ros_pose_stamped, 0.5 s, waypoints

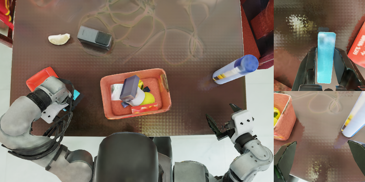R 171 -272 162, 72 35 -60, 40 -92 -7, 82. L 188 256 40, -13 13 -98, 59 81 3, 23. Camera 144 4 849, 12 -1 -99, 3 -100 1
right_pose: {position: {x: 0.1715, y: -0.2725, z: 0.1618}, orientation: {x: -0.878, y: -0.167, z: -0.431, w: 0.119}}
right_gripper: {position: 0.0818}
left_pose: {position: {x: 0.1877, y: 0.2560, z: 0.0398}, orientation: {x: -0.309, y: -0.947, z: -0.041, w: 0.080}}
left_gripper: {position: 0.0234}

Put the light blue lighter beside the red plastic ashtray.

left_pose: {position: {x: 0.1873, y: 0.2588, z: 0.0115}, orientation: {x: -0.310, y: -0.947, z: -0.049, w: 0.076}}
left_gripper: {position: 0.0000}
